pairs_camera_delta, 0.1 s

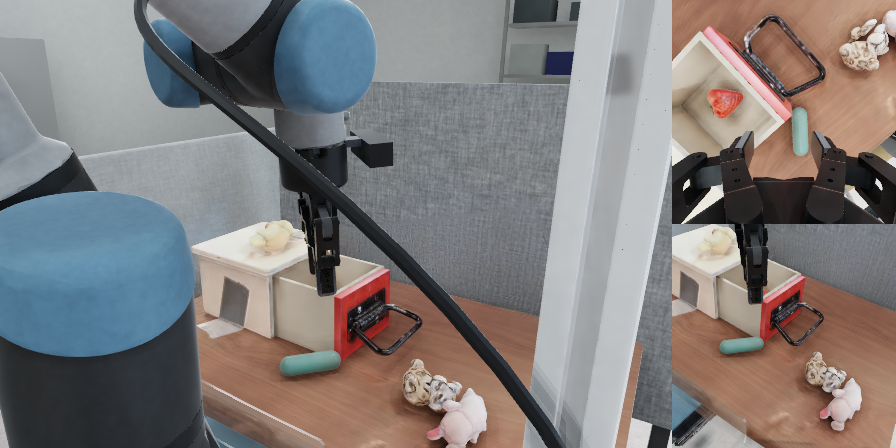R -17 56 608, 6 94 35, 19 33 -92, 51. Camera 354, 0 -96 -30

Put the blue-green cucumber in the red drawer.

position x=-11 y=+13 z=-22 rotation rx=-2.1 ry=-14.9 rz=-4.6 grip=+1
